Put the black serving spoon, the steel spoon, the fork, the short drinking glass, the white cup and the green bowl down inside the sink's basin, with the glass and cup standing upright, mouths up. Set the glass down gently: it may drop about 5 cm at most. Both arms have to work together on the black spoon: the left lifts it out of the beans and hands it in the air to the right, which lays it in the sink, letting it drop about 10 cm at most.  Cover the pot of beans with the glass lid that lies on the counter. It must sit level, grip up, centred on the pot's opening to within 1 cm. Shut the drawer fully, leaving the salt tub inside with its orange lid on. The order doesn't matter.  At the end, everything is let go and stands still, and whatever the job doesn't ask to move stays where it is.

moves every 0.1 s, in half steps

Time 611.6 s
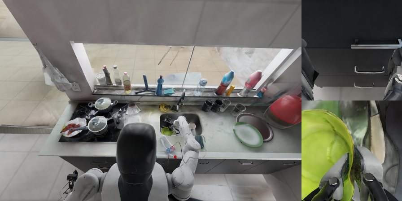C547 R560808422467593517566510575006e583723337 L362805319500521598600501500100e383720230

R503534497498500501525
R502516495498500501525
R502504499499500498519
R499504498
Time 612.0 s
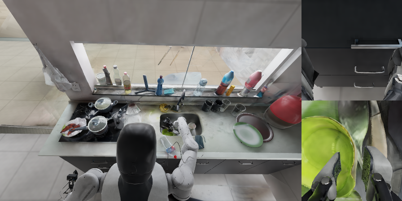C547 R560811422467593517566510574029e580724338 L362805319500521598600501500100e383720230

R501504497
R501502497
hold
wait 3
R502462499
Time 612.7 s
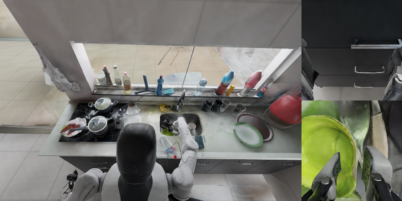C547 R560811421468593516566510574029e582724337 L362805319500521598600501500100e383720230

R501426497
R499390498509500505510
R495378493511500506510
R499378481519500509537
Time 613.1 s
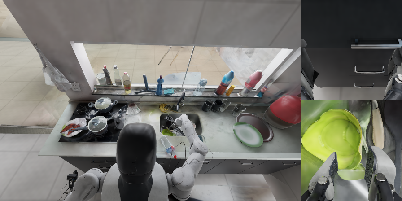C547 R560791418466592520566509574043e595718330 L362805319500521598600501500100e383720230

R494378474528500514532
R500382465530500515540
R499386461529500516534e567484411
R499430477517500510523e535496448
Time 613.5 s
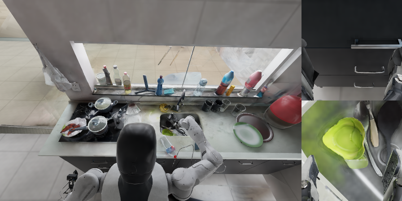C547 R560769412457583537566501575094e609713315 L362805319500521598600501500100e383720230

R498476494506500504509
hold
R499496503
R501496502
R501496502
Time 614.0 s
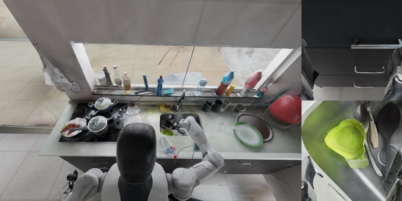C547 R560768412456582538566501575099e610714313 L362805319500521598600501500100e383720230

hold
hold
hold
hold
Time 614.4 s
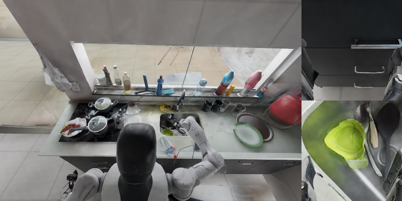C547 R560768412456582538566501575099e611714313 L362805319500521598600501500100e383720230

hold
hold
hold
hold
